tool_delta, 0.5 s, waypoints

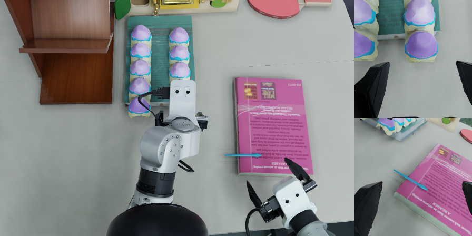R 216 747 231, -37 32 87, 84 -29 46, 82. L 44 759 364, 2 77 63, 100 1 -4, 69. Camera 854, 4 91 42, 100 -5 0

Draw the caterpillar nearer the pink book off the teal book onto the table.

L494502559500500500499
